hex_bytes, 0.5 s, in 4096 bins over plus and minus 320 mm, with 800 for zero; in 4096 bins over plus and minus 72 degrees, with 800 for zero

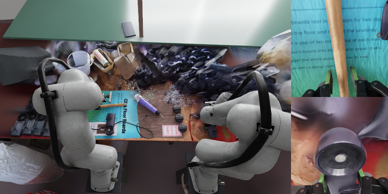R 440 1109 363, 2 99 -17, 99 1 15, 57. L -356 1127 534, -1 100 0, 9 0 -100, 40. Camera 1146, -1 88 48, 100 1 0

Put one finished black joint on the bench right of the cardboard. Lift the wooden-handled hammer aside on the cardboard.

80C7FF8457FA7FD7F82F57CF85663B7FE80573D8CB
